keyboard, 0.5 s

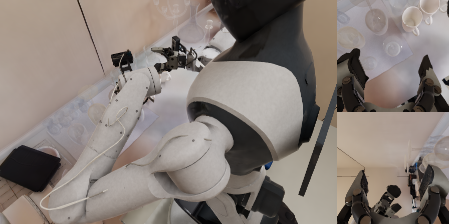R -68 526 694, -99 0 12, 0 100 0, 92. L -138 537 534, -26 70 66, 93 0 37, 89. Camera 815, 0 79 61, 100 0 0

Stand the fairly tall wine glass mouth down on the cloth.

esc
